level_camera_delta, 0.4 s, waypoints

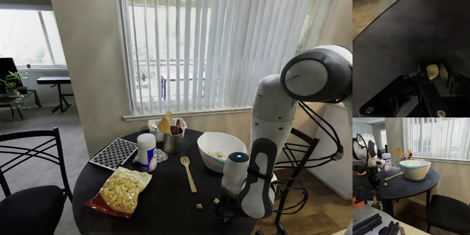R 230 721 495, 1 100 1, -100 1 -3, 25. Camera 736, 1 42 91, 100 -2 0

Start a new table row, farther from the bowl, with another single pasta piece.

R506428545498500505500
